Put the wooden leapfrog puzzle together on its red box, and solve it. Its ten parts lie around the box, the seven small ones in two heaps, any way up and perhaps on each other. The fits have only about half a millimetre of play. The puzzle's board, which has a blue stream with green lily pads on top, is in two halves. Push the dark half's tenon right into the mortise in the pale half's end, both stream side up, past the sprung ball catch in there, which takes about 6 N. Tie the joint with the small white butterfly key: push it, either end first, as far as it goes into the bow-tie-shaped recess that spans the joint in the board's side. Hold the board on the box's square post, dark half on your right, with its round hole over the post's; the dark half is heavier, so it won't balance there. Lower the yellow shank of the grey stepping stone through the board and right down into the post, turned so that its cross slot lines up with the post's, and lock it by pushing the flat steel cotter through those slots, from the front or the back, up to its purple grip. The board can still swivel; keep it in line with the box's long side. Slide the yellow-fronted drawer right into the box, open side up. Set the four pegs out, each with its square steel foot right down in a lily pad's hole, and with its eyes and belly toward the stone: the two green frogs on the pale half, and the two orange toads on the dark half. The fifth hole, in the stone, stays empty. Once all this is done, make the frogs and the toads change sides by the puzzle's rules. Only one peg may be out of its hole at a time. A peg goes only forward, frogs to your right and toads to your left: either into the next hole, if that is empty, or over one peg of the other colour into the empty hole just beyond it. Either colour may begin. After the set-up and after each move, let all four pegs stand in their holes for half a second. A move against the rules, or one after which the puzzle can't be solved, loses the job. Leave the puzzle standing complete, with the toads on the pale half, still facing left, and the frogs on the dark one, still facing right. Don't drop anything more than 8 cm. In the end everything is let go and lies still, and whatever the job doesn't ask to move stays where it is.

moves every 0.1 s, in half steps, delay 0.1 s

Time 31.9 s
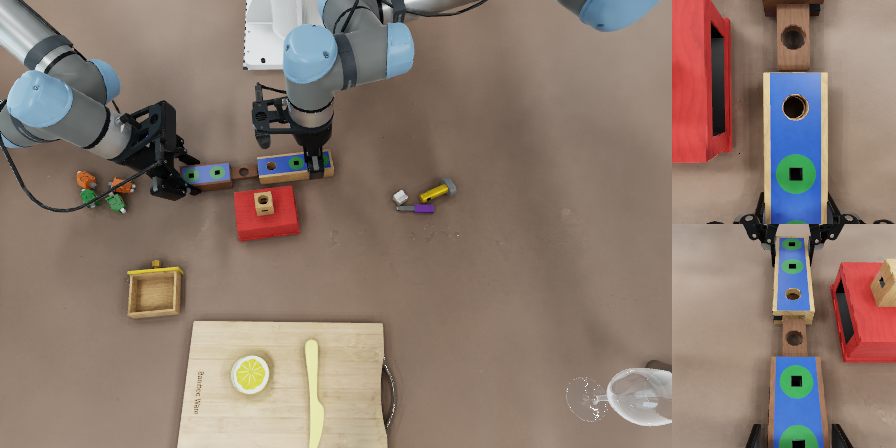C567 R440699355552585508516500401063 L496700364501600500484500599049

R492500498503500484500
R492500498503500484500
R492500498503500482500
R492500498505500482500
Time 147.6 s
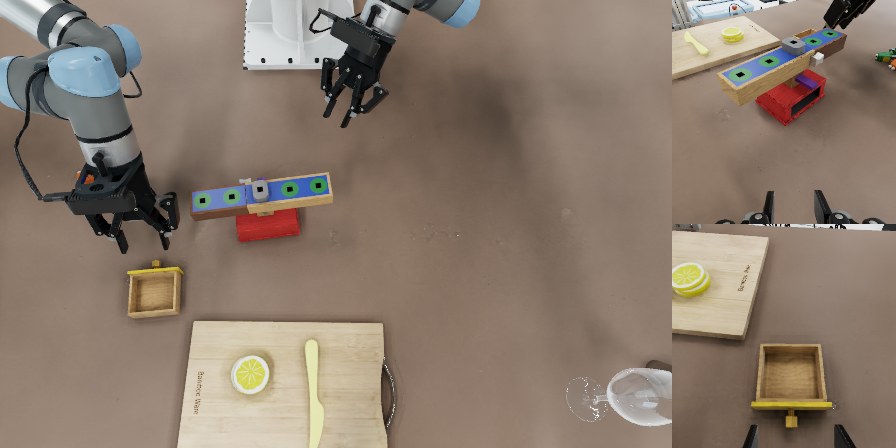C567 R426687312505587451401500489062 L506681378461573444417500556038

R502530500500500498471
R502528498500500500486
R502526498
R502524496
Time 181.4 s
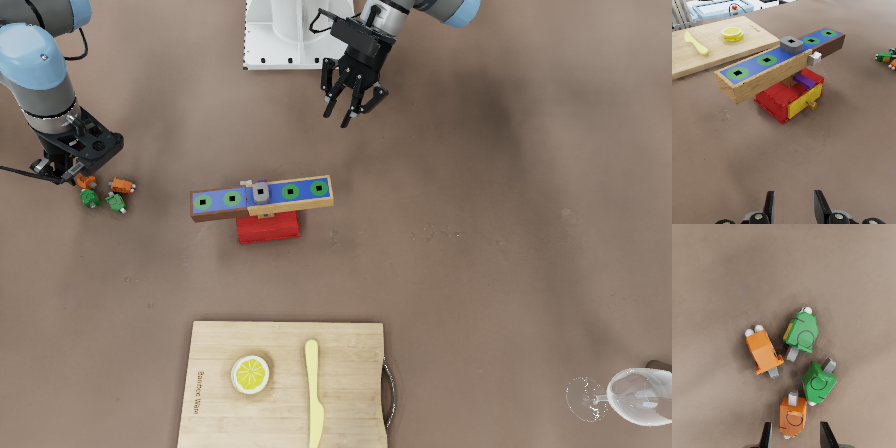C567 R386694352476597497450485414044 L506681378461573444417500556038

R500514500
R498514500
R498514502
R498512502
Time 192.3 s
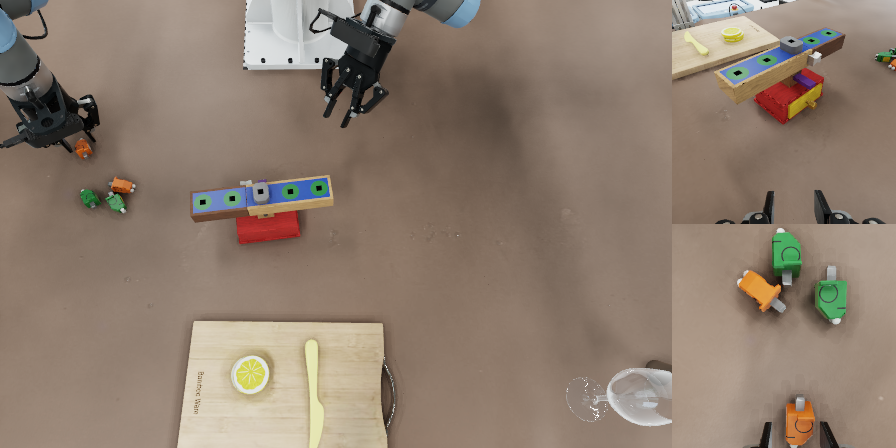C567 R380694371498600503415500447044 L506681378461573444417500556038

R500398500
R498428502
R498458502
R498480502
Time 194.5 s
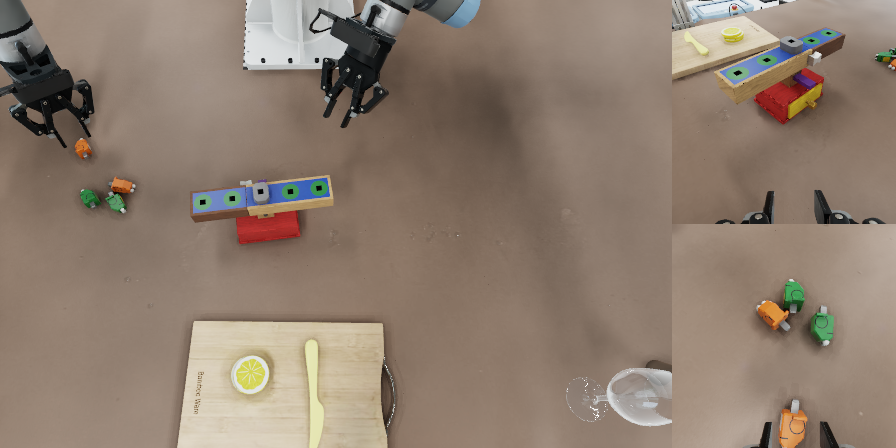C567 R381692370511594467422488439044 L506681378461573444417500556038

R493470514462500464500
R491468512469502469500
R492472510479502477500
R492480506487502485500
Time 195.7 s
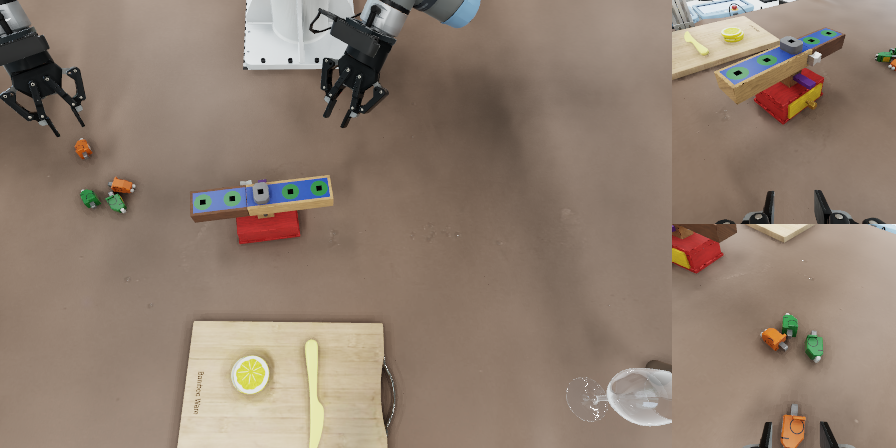C567 R380687372529580448420491441044 L506681378461573444417500556038

R502502502491504488500
R504502506485506477500
R500500510479508467500
R495496512478510463500
R491494512481510467500
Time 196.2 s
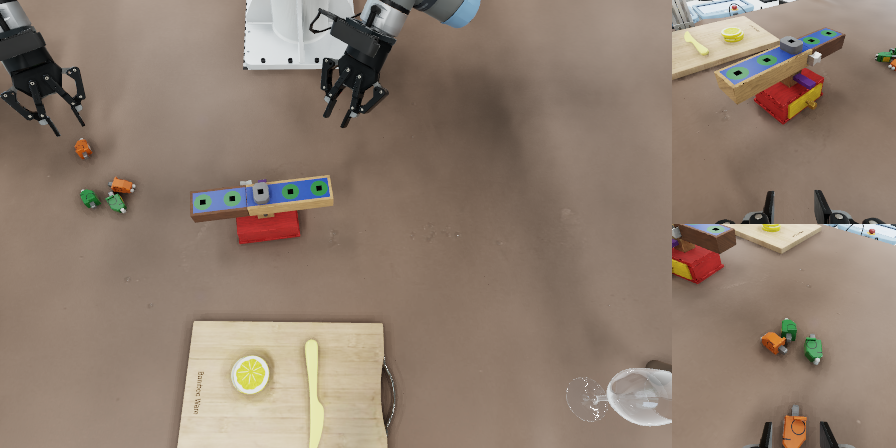C567 R379687373534575443418494443044 L506681378461573444417500556038

R494494508487508475500
R498496506493506484500
R500498502496502492500
hold
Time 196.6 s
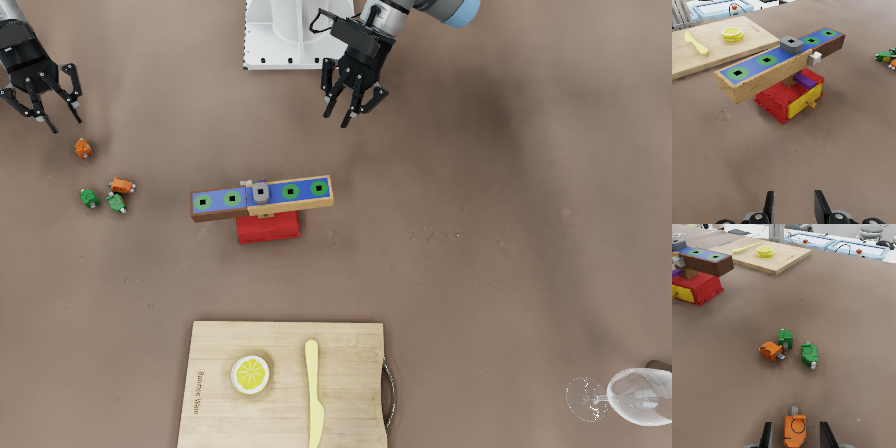C567 R378687374539567437416499446044 L506681378461573444417500556038

hold
R504500500
R504500500
hold
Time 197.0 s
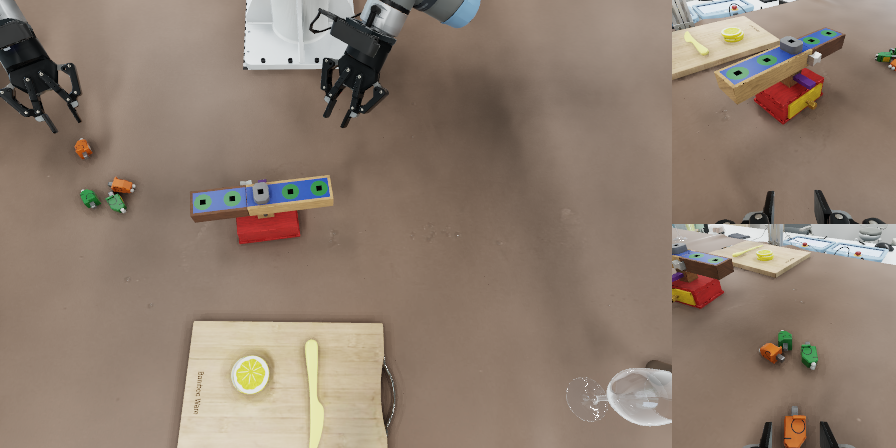C567 R378687374540566437416500446044 L506681378461573444417500556038

hold
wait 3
R498510500500502500494
R498520500500504500494
R498528498500504500494
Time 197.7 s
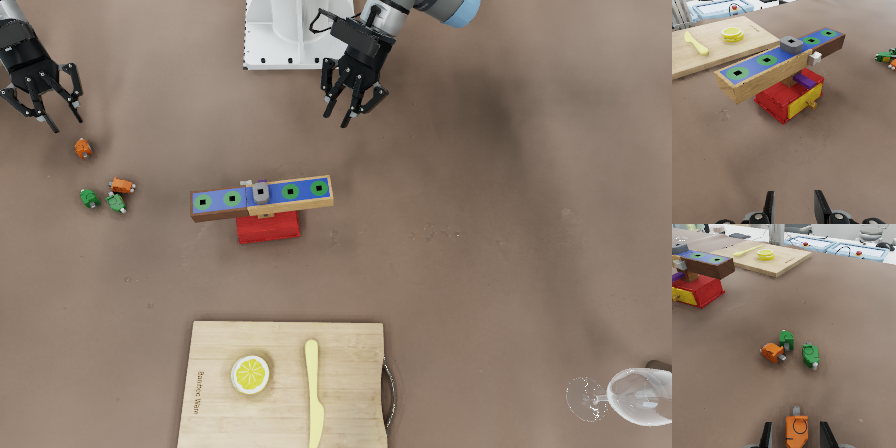C567 R379687374540566437415500447044 L506681378461573444417500556038

R496532500
R496532498502504500500
R496530498
R498526498
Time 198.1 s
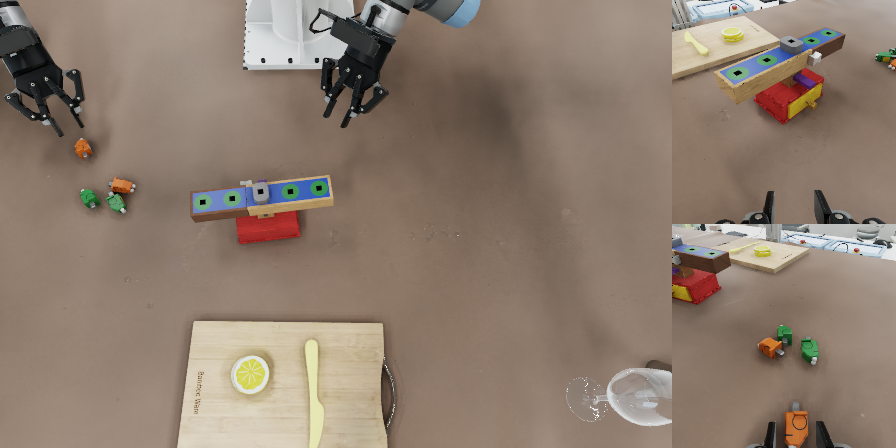C567 R378690374539566436415500448038 L506681378461573444417500556038

R498524496
R498522496502502500500
R498518496
R500516494
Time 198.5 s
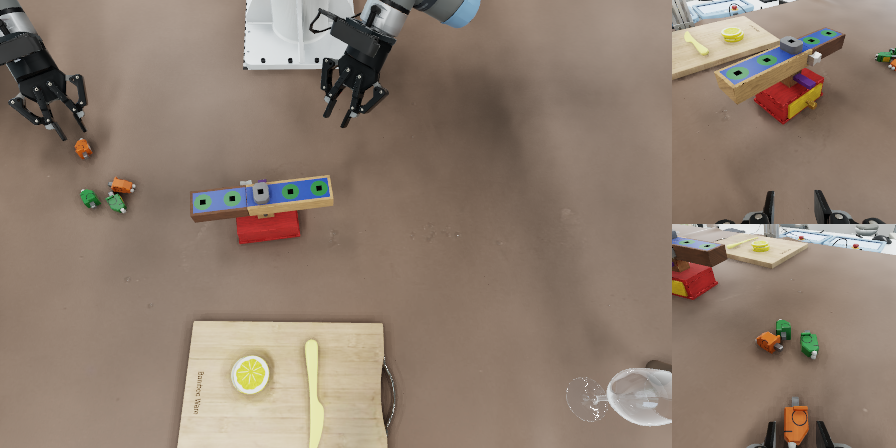C567 R378693374539567437414501448038 L506681378461573444417500556038

R502516494
R502514492
R502512494
R502510494
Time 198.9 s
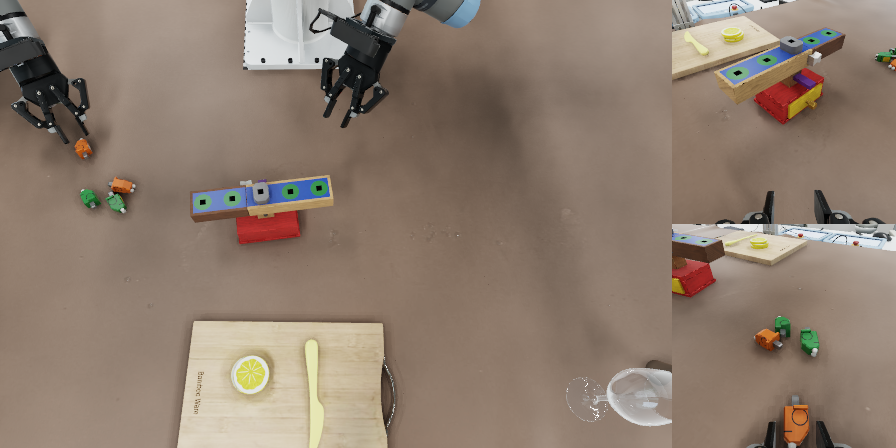C567 R379695373539567437414501449038 L506681378461573444417500556038

R502510494
R502508494
R502508494
R502508494
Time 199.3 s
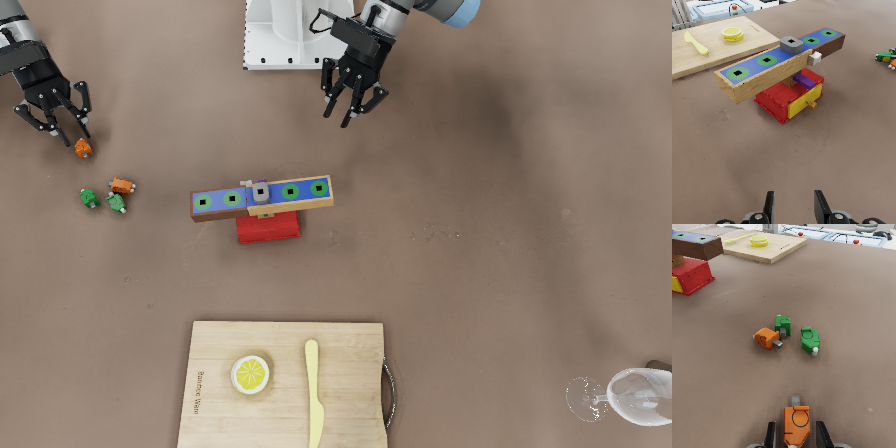C567 R379696372538567437414501449038 L506681378461573444417500556038

R500506494
R500506494
R500506494
R502506494
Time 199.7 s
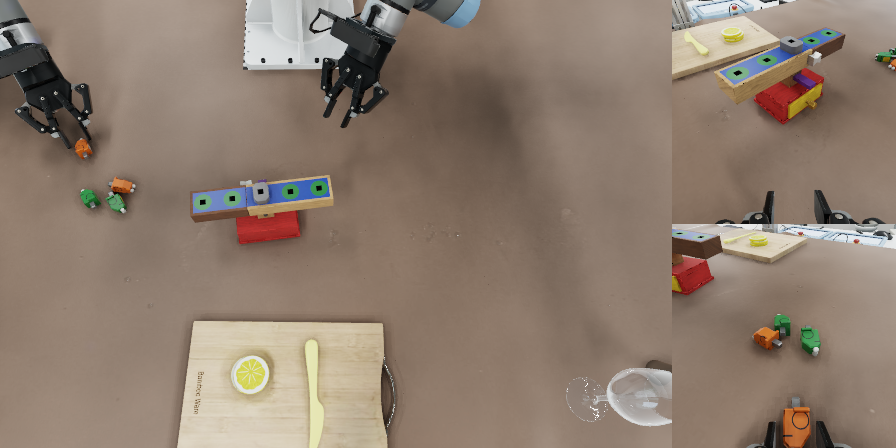C567 R379697372538567437414501449038 L506681378461573444417500556038

R502506494
R502506494
R502506494
R502506494
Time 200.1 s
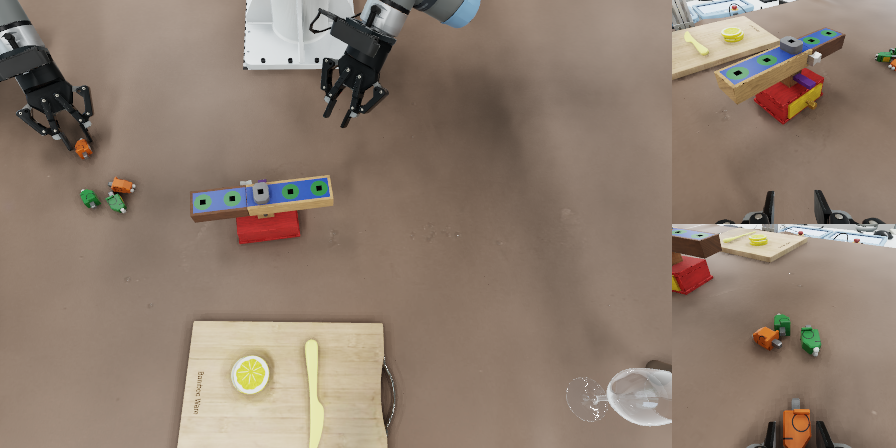C567 R380698371538567437414501449038 L506681378461573444417500556038

R500506494
R500506496
R500504498
hold
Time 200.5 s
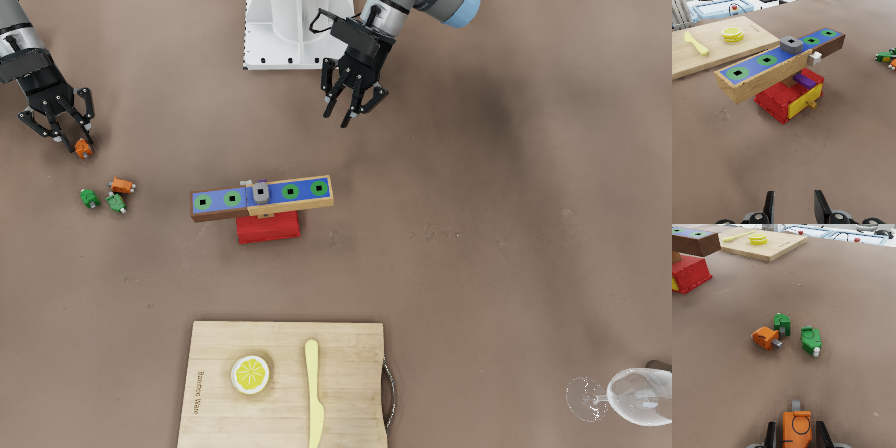C567 R380699370538567437414501449038 L506681378461573444417500556038

hold
hold
hold
R498500500500502500462
R498500500500502500463
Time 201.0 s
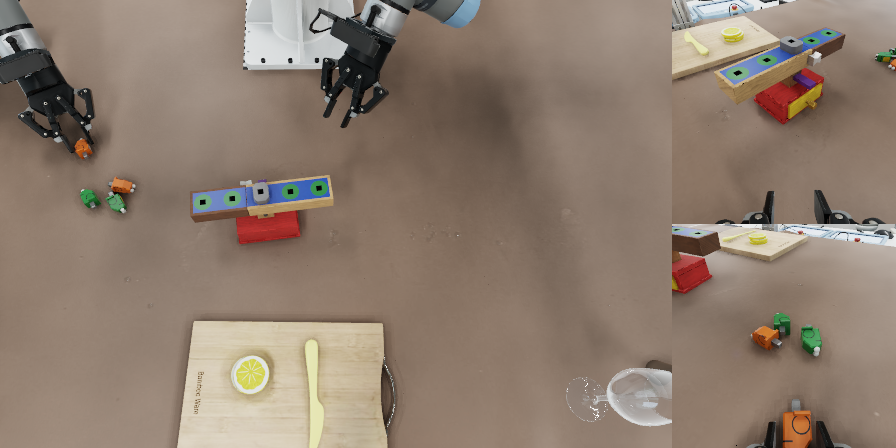C567 R380699370538567437414501449038 L506681378461573444417500556038

R500500500500502500463
hold
R500500500500500502472
R500500500500500502477
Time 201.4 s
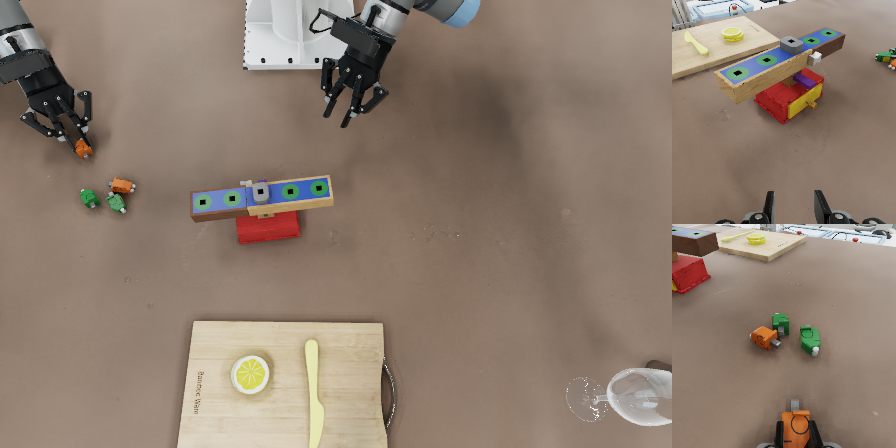C567 R380699370538567436414501450024 L506681378461573444417500556038

R500500500500500502477
R498500500500500500477
hold
hold
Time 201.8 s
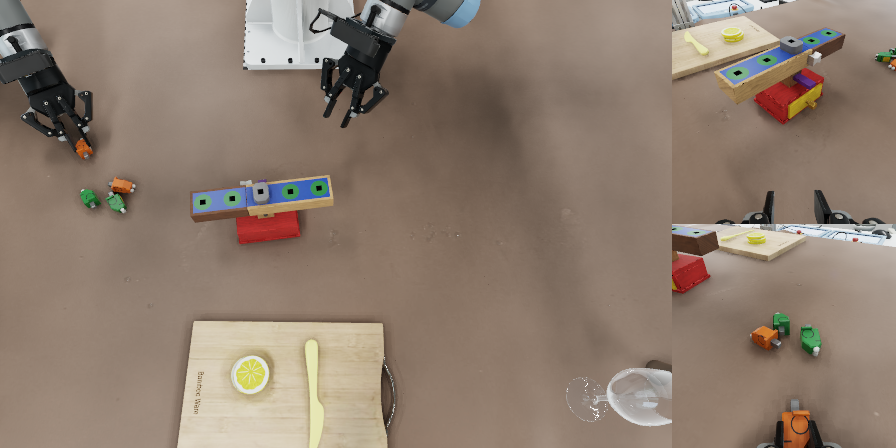C567 R380699370538567436414501450024 L506681378461573444417500556038

hold
hold
R500460500
R500420500
R502382500
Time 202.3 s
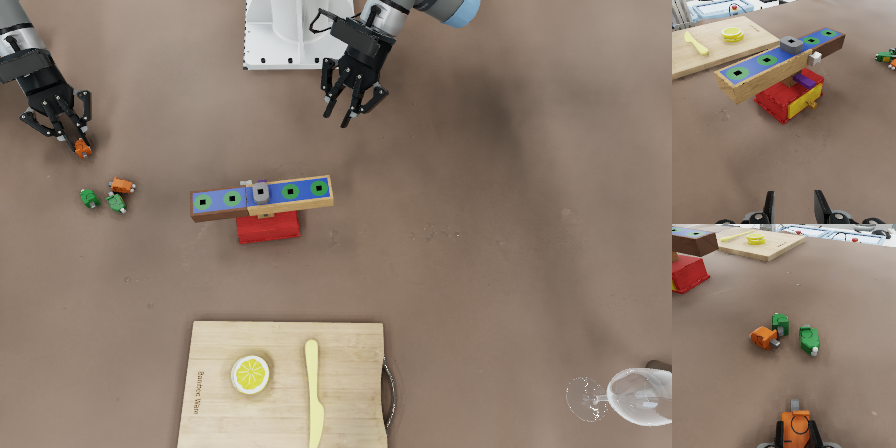C567 R380697370538567436414501450024 L506681378461573444417500556038

R502356500
R502384500
R502418500
R502452498
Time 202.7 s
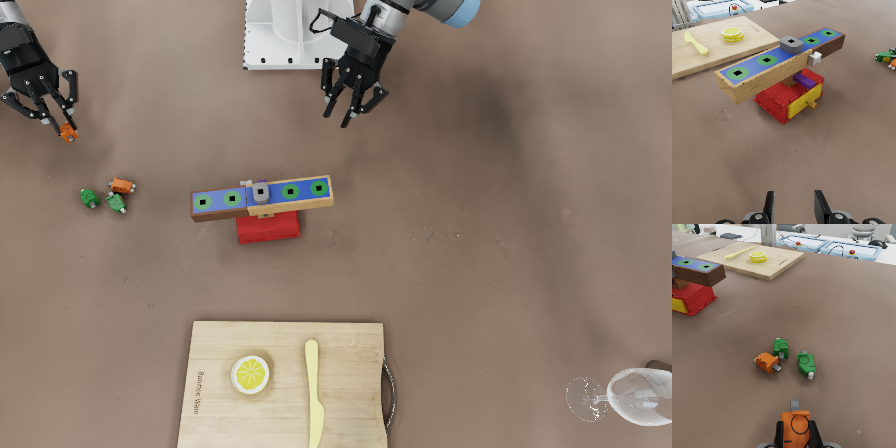C567 R380682370538567436414501450024 L506681378461573444417500556038

R502476498
R502488498
R500494500
R500500500
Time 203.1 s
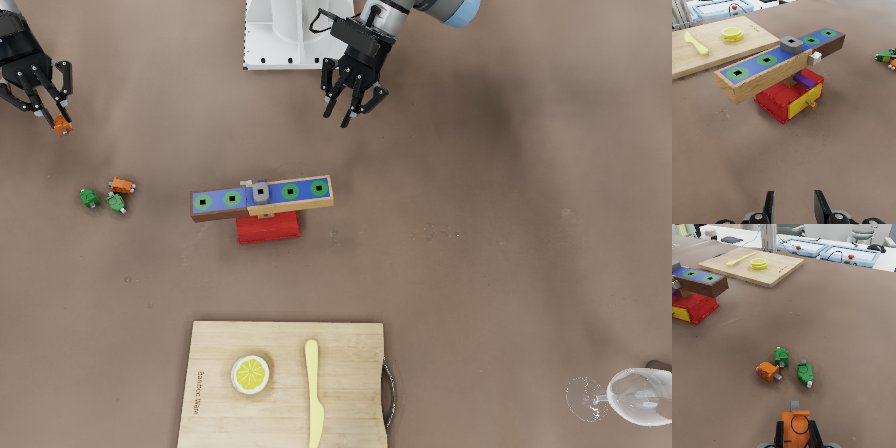C567 R380678370538567436414501450024 L506681378461573444417500556038

hold
R500504500
R500504500
R500504500
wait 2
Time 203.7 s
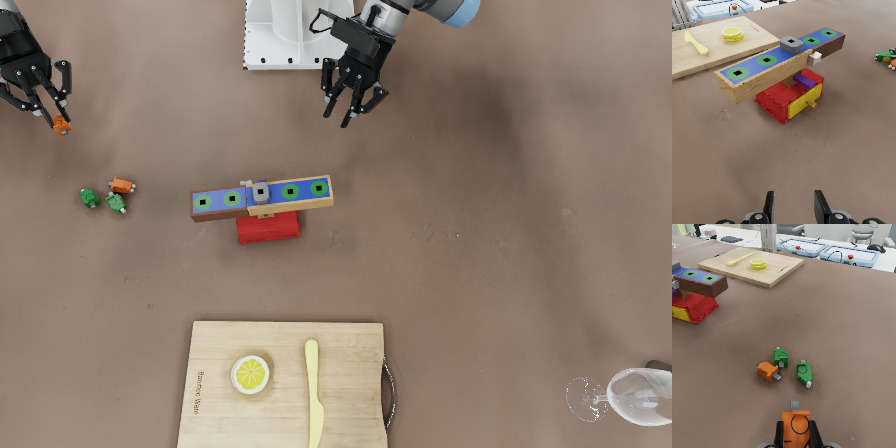C567 R380679370538567436414501450024 L506681378461573444417500556038

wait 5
R502500500
R508504498500498504490
R516510497500498506490
R528518495502496510490
R540524492501496514490
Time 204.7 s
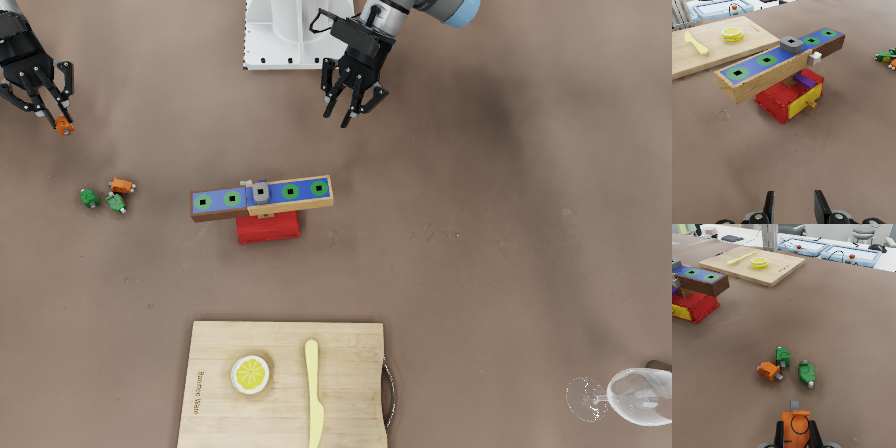C567 R381680370537568437414500449024 L506681378461573444417500556038

R550532490503494518490
R563536487505494522490
R571538483505494526490
R577538479507494530490
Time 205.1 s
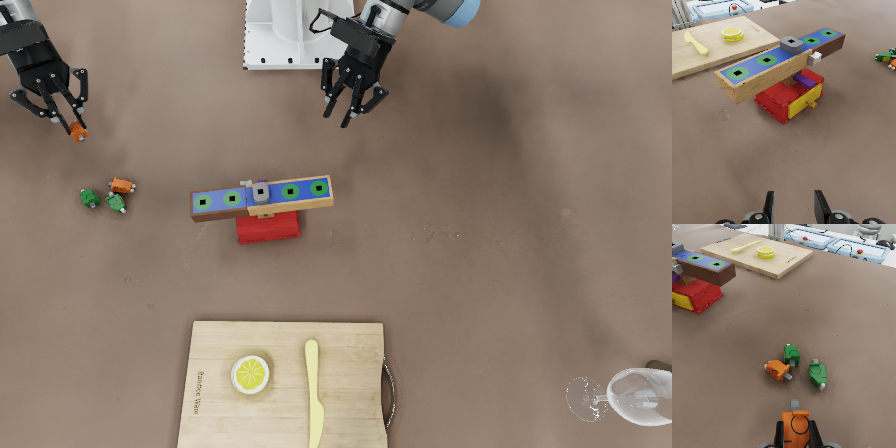C567 R388684369533571438416494447024 L506681378461573444417500556038

R583536476509492532490
R587532472508492534490
R588526466510492536490
R588518464512494539490
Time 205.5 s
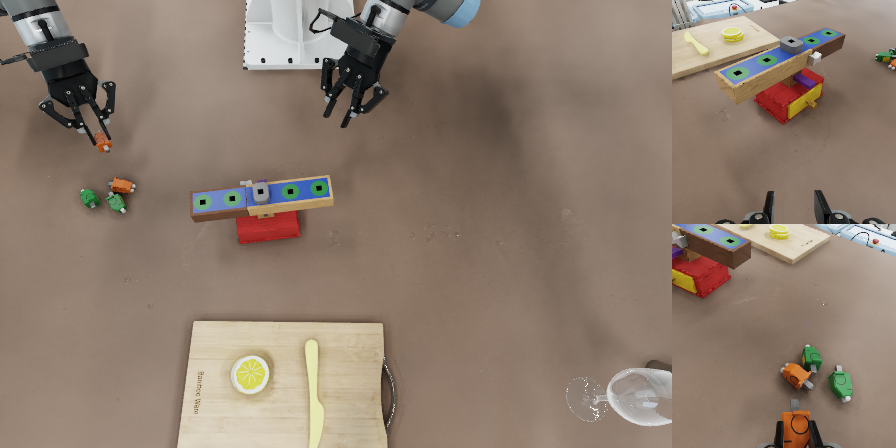C567 R397688367526577441418485444024 L506681378461573444417500556038

R586508460514494539490
R584498458518496541490
R578486457520496541490
R572472459520496541490
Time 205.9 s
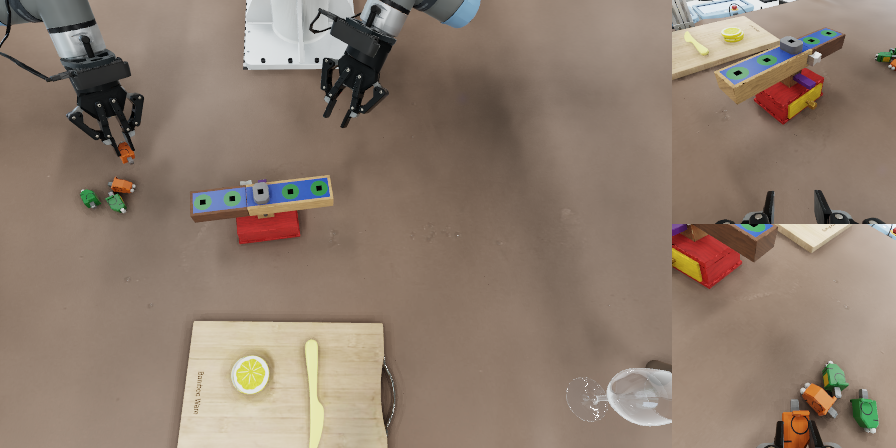C567 R409689362513584447424475441024 L506681378461573444417500556038

R564458461522498539490
R558444462524500537490
R550430466526500537490
R541418472526502535490
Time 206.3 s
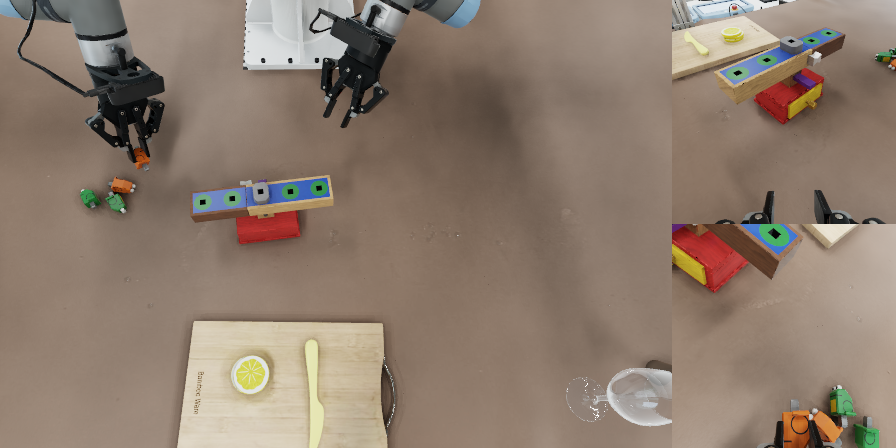C567 R417684357499590456429468437024 L506681378461573444417500556038

R531408477529504533490
R525398483529504531490
R517392489529506529490
R510386496529508527490
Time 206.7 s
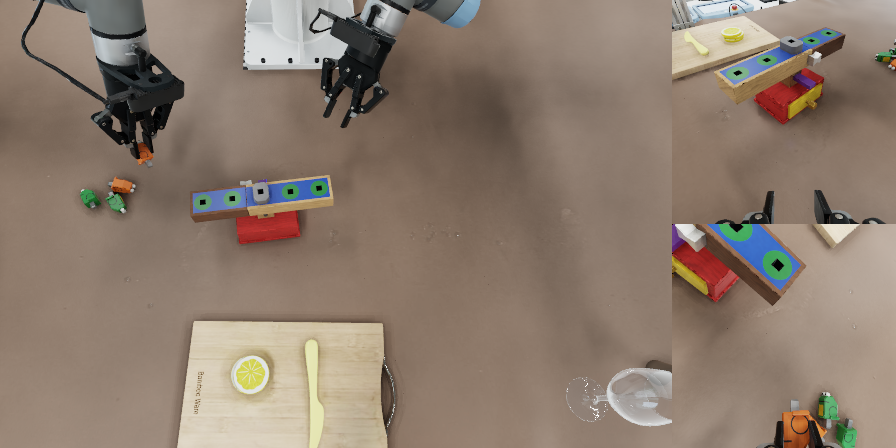C567 R421674354486593467433466434024 L506681378461573444417500556038

R504382502529508523490
R500380510527510521490
R495382514527510519490
R493386520525510517490
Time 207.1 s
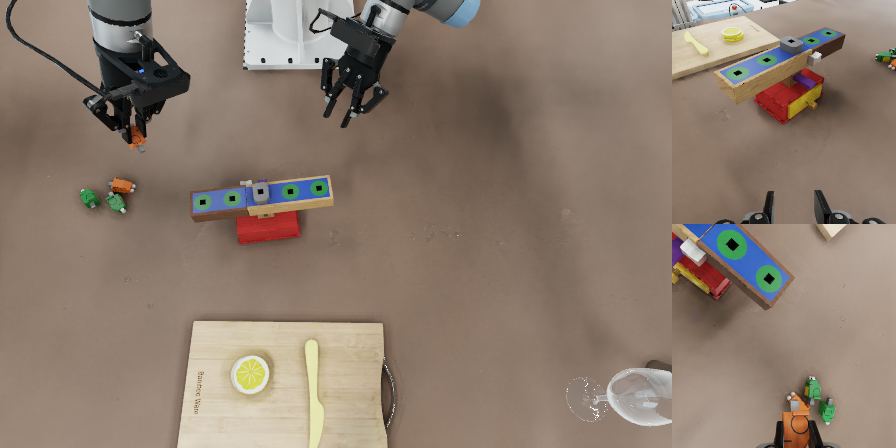C567 R422661354477594477434467433024 L506681378461573444417500556038

R491390522523510515490
R491398524522508511490
R491406524520508509490
R491418524518508507490
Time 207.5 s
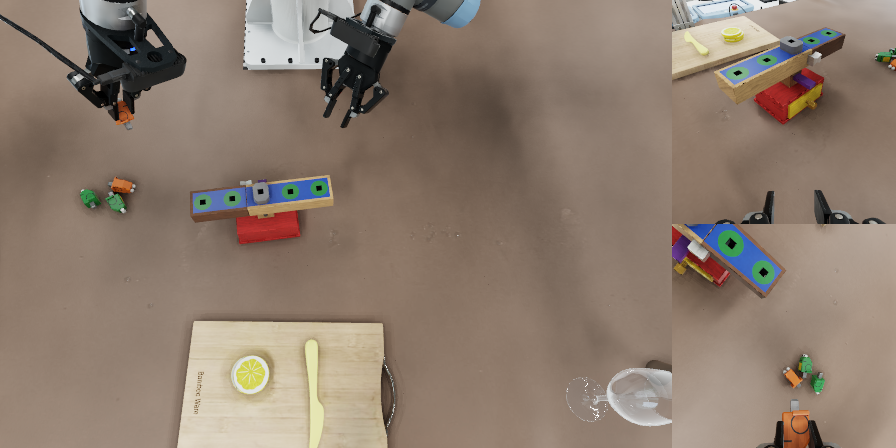C567 R421648357470594487433470432024 L506681378461573444417500556038

R491430522514508507490
R491444518512506505490
R493460514508504504490
R496474508504502502490
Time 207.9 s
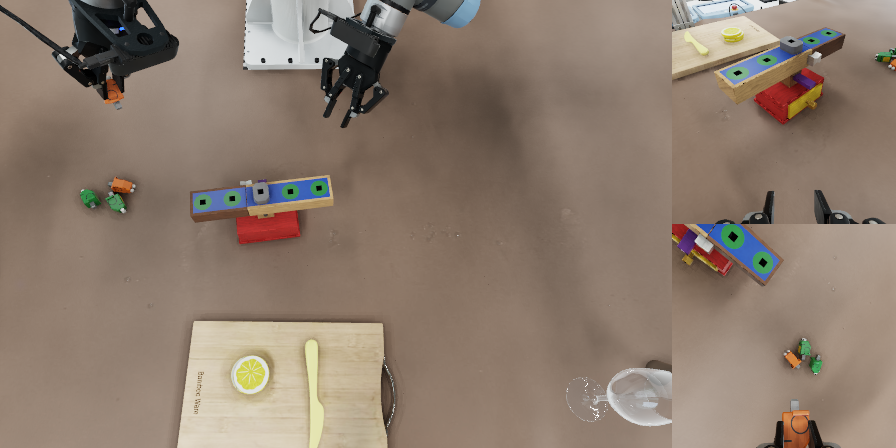C567 R420639360467594495432472432024 L506681378461573444417500556038

R496484504
R498492502
R498496500
hold
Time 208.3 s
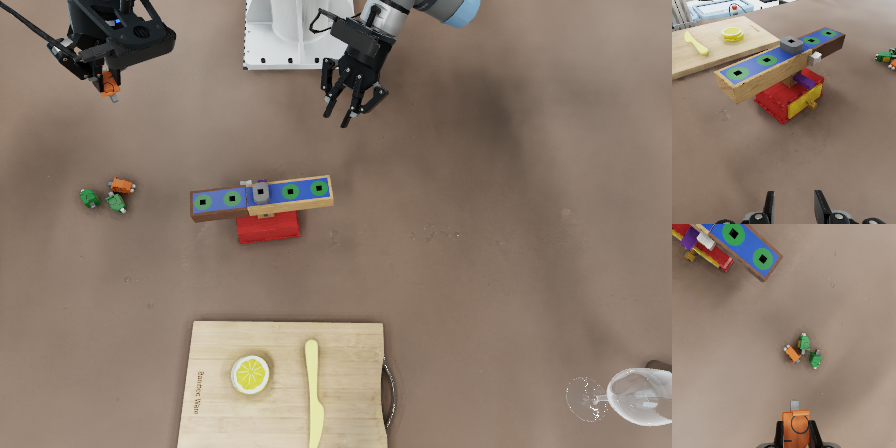C567 R420637360466594496432473432024 L506681378461573444417500556038

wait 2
R502502498502502500490
R508512496506504502490
R518526491512506505490
R531544483518510507490
R543560476524514509490
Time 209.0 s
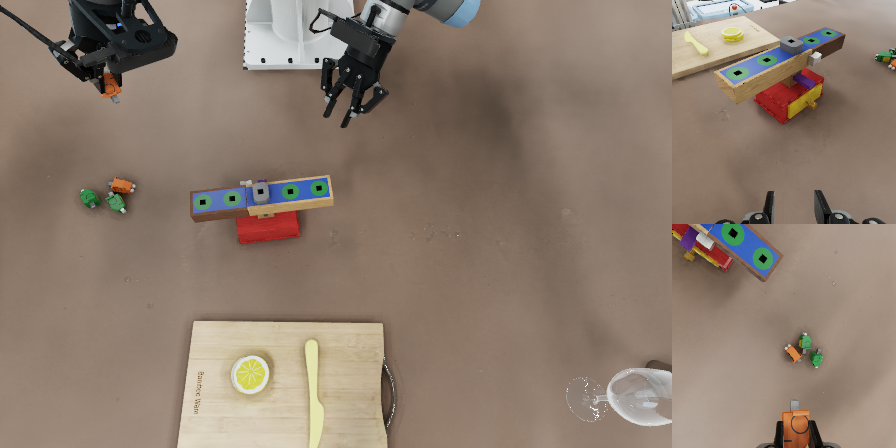C567 R421638360466594498431474432024 L506681378461573444417500556038

R555574470530518509490
R568582463536522510490
R576588459540526510490
R584588454544530510490
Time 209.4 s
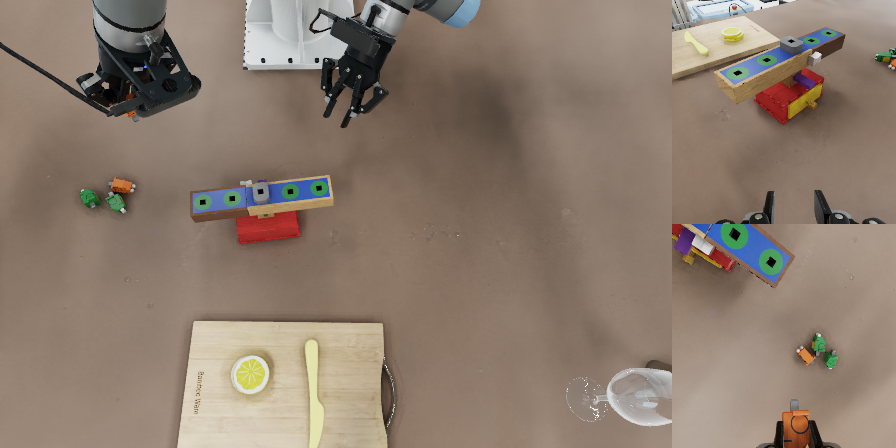C567 R427646357462592512428479434024 L506681378461573444417500556038

R590584450546536510490
R594578446548540508490
R597570442546544506490
R597560442546546504490
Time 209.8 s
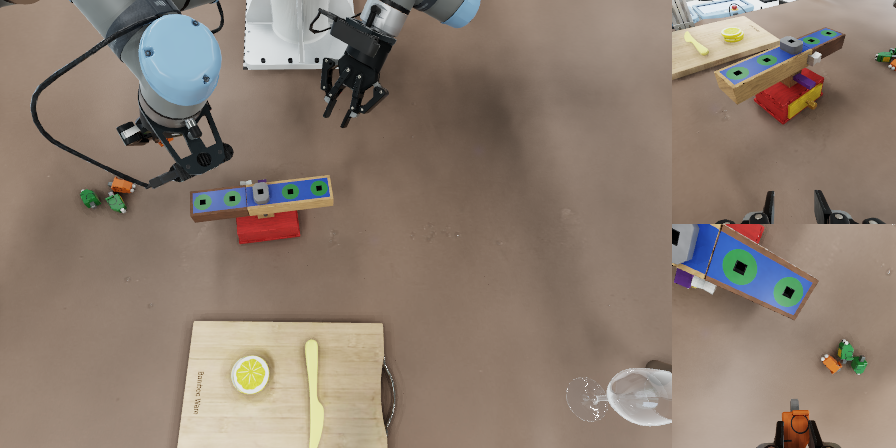C567 R439658350462585537418488443024 L506681378461573444417500556038

R595550440544548504490
R591540440540548502490
R587530442536548500490
R581522443532548499490
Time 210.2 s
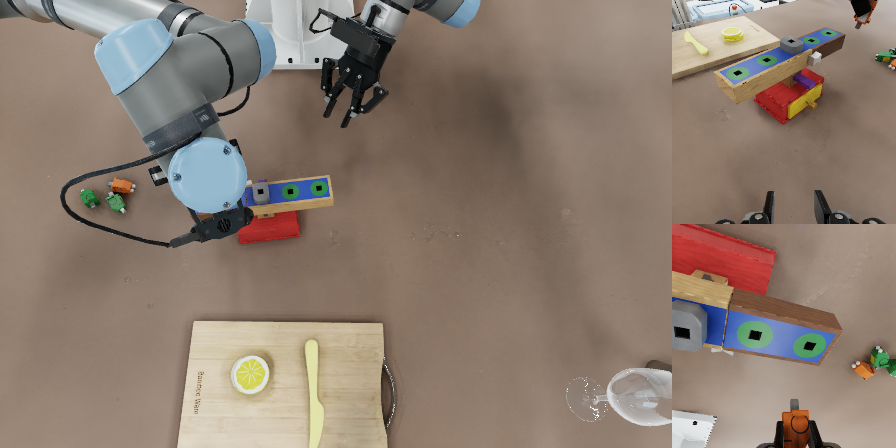C567 R449663344469577556410495457024 L506681378461573444417500556038

R572514447528544499490
R562508451524542499490
R552504456520536499490
R542502464514530499490
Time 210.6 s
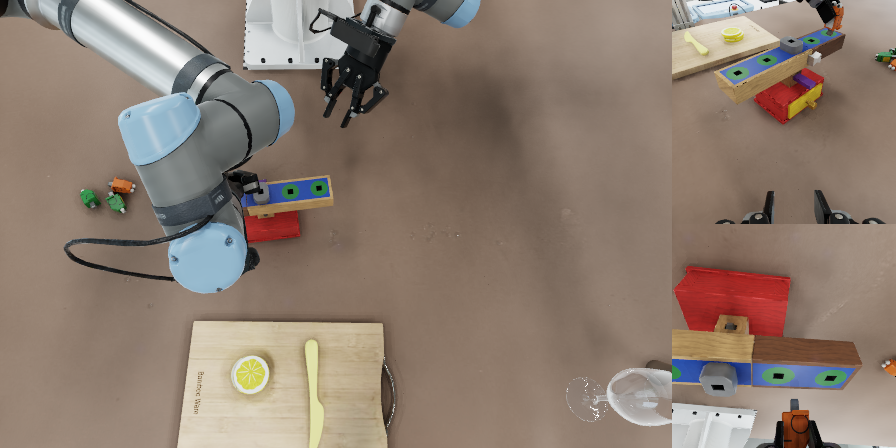C567 R458665337482569570403500475024 L506681378461573444417500556038

R529500473510522498490
R519500483506514498490
R510500490504508498490
R506502496
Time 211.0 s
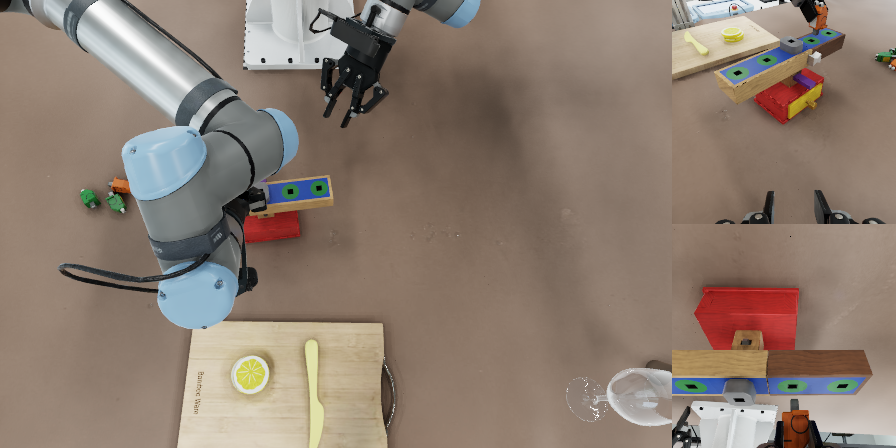C567 R462665334489566575401502485024 L506681378461573444417500556038

R502502498
hold
hold
hold
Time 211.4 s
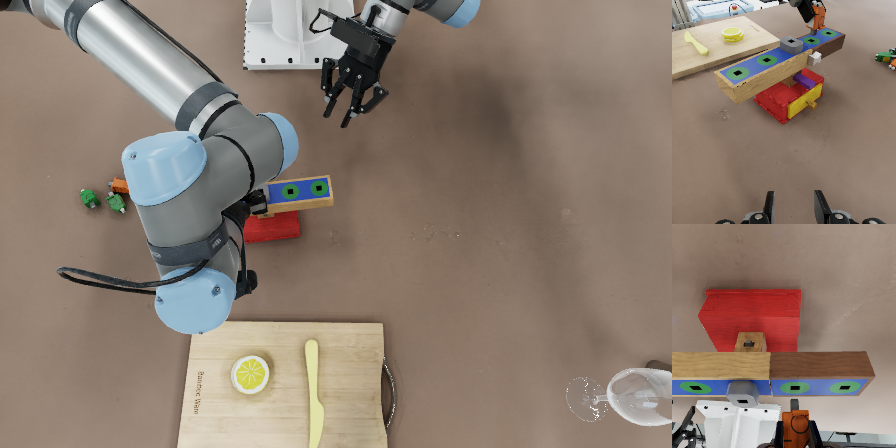C567 R462665333491565575401502486024 L506681378461573444417500556038

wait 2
R500502500
R500504498
R500504498
R500506498
R500506498
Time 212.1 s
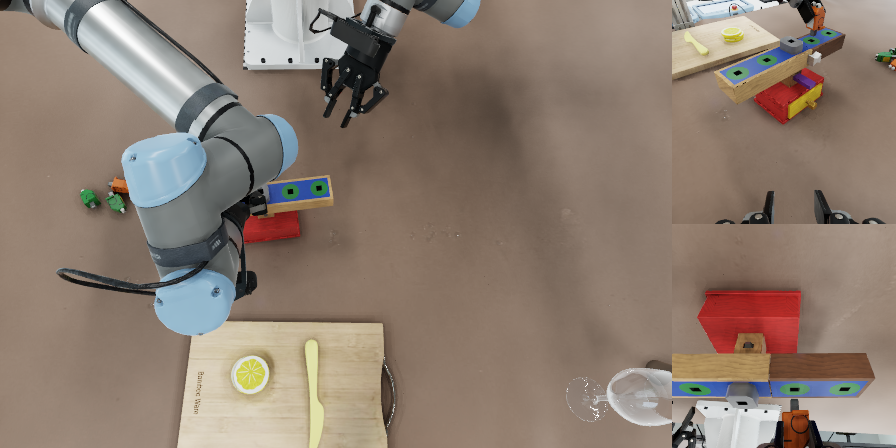C567 R462666333491565575401502486024 L506681378461573444417500556038

R500506498502498502490
R500506498
R502508500
R502508500
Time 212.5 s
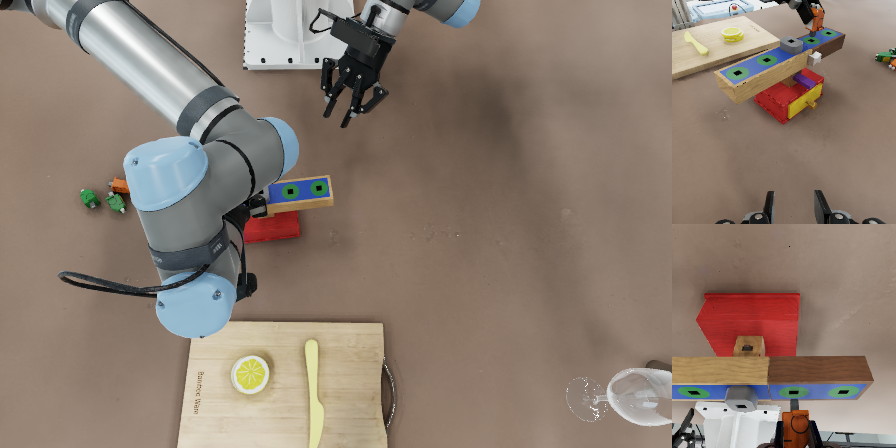C567 R462666333490565575401502486024 L506681378461573444417500556038

R502508502
R502506502
R502504502
R502504502
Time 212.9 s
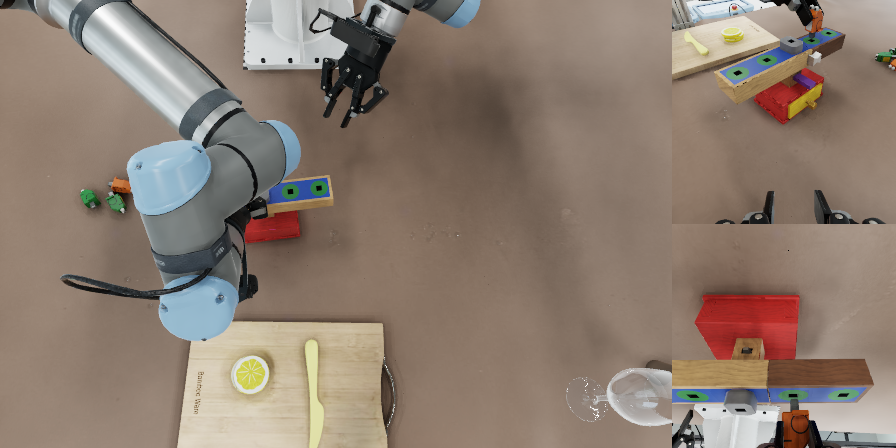C567 R462667332490565576401501486024 L506681378461573444417500556038

R502504502
R502504502
R502504502
R500504502
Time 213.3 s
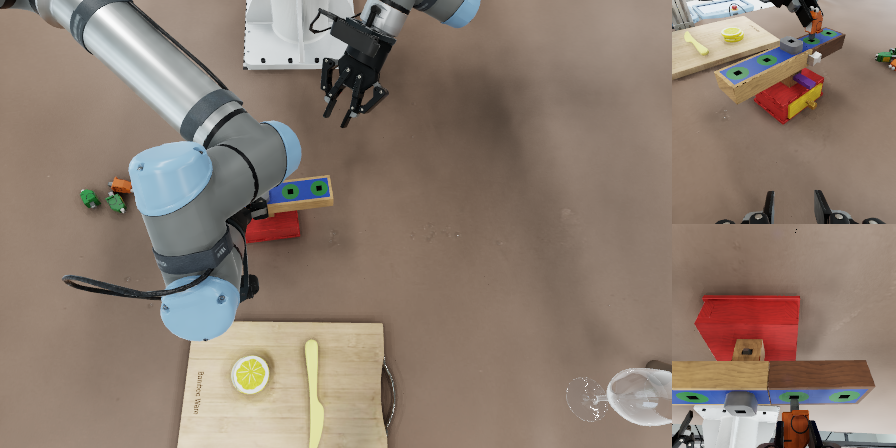C567 R462668332490564576401501485024 L506681378461573444417500556038

R500504502
R500504500
R500504500
R498506500
R500504500
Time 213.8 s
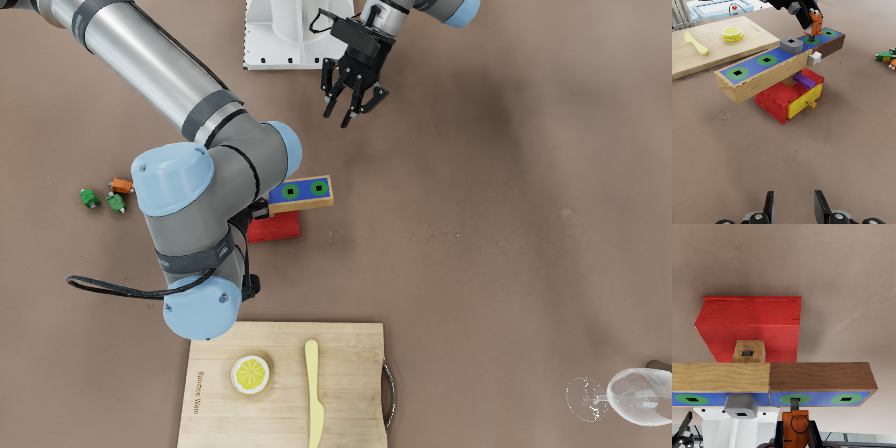C567 R463668333490564576401502485024 L506681378461573444417500556038

R500506500
R500506500
R500506500
R500506500
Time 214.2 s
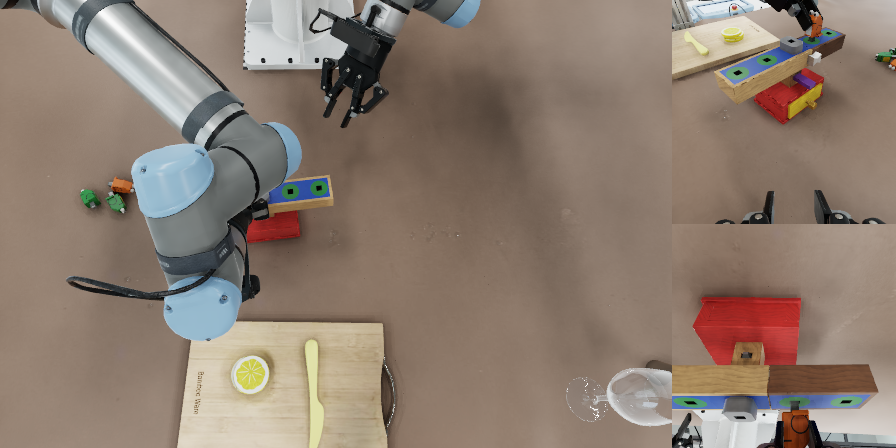C567 R462669333490564576401501485024 L506681378461573444417500556038

R500508500
R500506500
R500506500
R500506500
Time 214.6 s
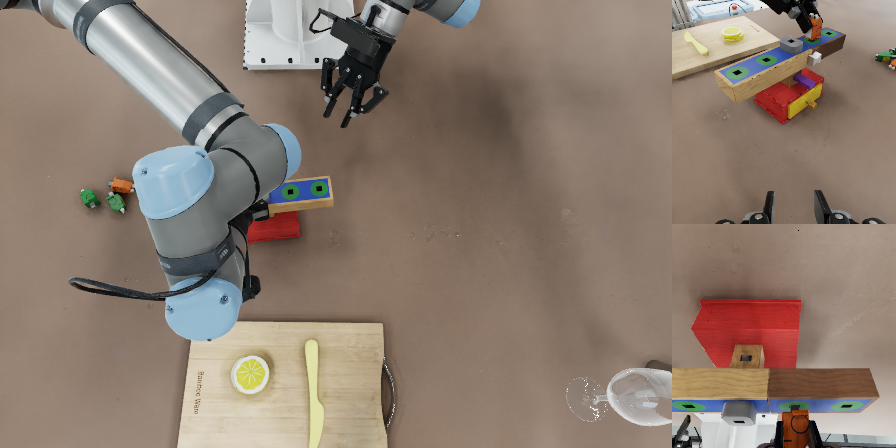C567 R462670333489564576401502485024 L506681378461573444417500556038

R500506498
R500508498
R500508498
R500506498
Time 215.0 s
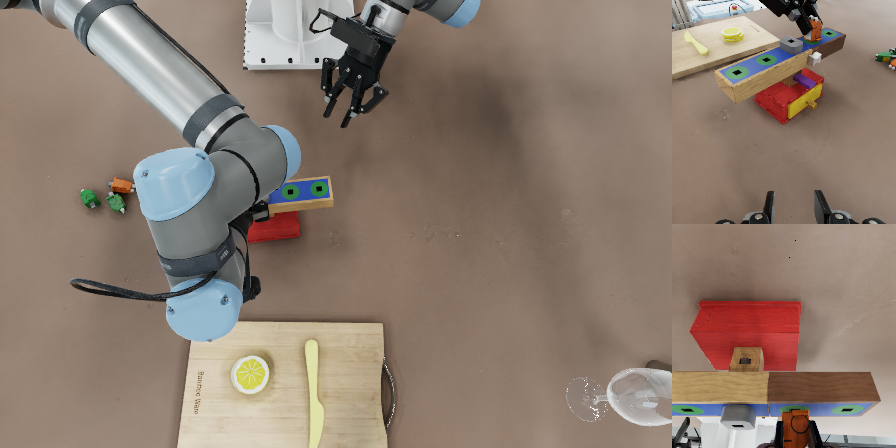C567 R462671333489564576401502485024 L506681378461573444417500556038

R500504500
hold
hold
hold
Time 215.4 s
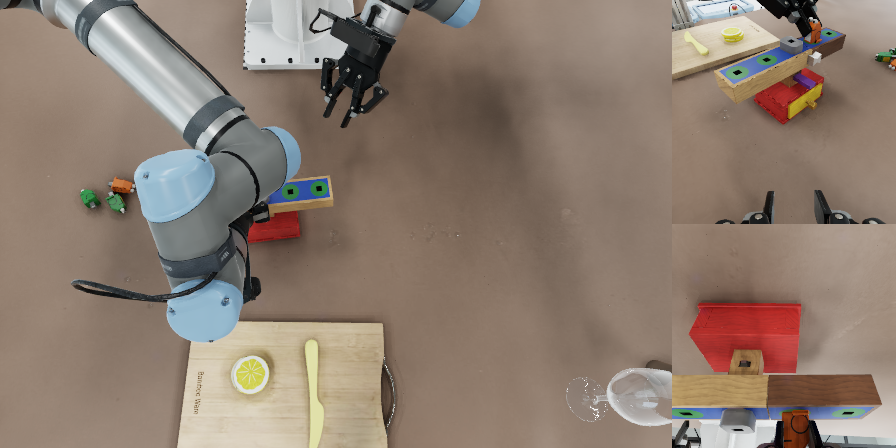C567 R462671333489564576401501485024 L506681378461573444417500556038

R500500500500500500518
R500500500500500500518
R500500500500500500518
R500500500500500500518
